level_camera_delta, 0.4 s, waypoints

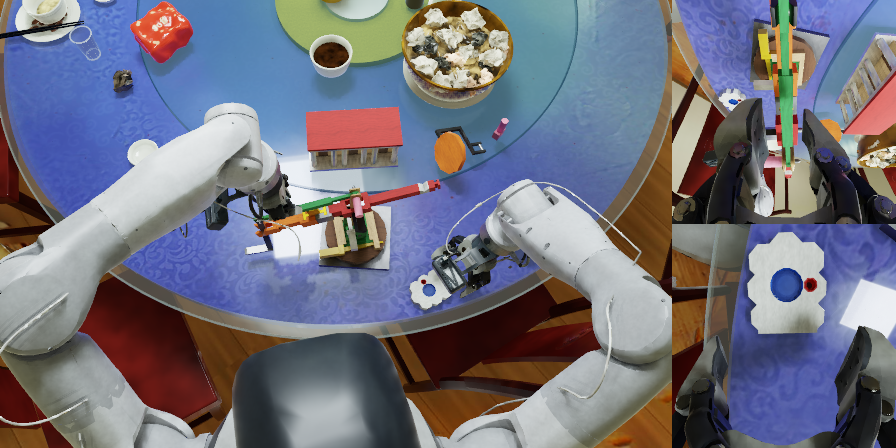R 231 1087 298, -44 87 -25, -49 1 87, 91. L -98 890 379, 20 98 5, -18 -1 98, 27. Camera 1139, -1 93 36, 100 1 0

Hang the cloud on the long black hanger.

R503503504501498500501 L500500500500500500501
